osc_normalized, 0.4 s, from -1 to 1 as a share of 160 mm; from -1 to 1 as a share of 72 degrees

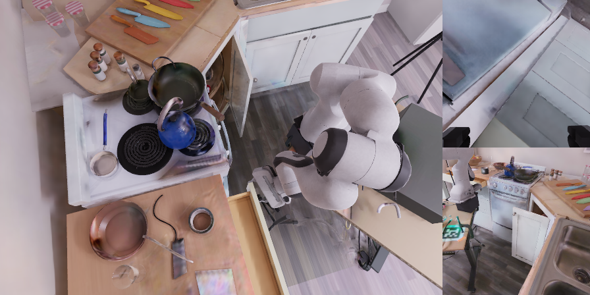R 341 106 -128, 79 -23 -57, -16 82 -55, 78. Camera 591 267 1027, -16 -34 -93, -90 44 0

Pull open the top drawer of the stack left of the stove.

[-0.069, 0.007, 0.014, 0.043, 0.009, -0.042, -1.00]
